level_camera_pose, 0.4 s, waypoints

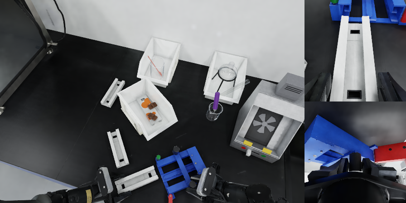R 139 723 128, -65 70 28, -39 0 -92, 22. L -96 763 136, 79 53 32, 38 -1 -93, 47. Camera 790, 0 84 54, 100 -1 0
R535681282435570528461500408022 L476691284579553532538499407047

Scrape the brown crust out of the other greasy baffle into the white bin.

R535681282435571527461500408000 L479690285579553531537500407004
